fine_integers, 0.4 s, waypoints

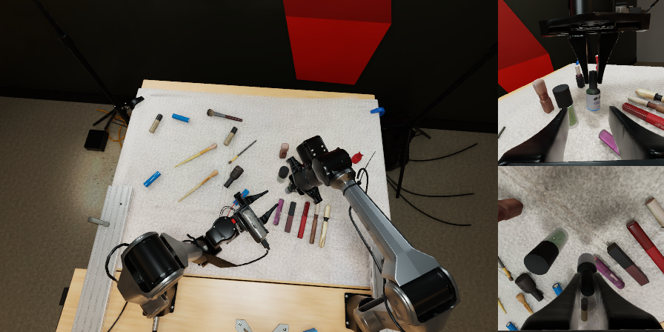R 323 -78 104, 2 21 -98, -79 -60 -14, 13. L 279 -7 91, 67 -74 -9, -74 -65 -15, 42. Camera 80 47 904, 35 2 -94, 8 -100 1
32339,-7847,10429,-26420,12956,1135,1310,27925,-677,9099,17883,-9665,17549,4208

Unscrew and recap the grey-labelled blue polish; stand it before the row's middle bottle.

35508,-14091,9001,-27423,13062,76,0,30966,2999,8928,21681,-9731,15133,4282
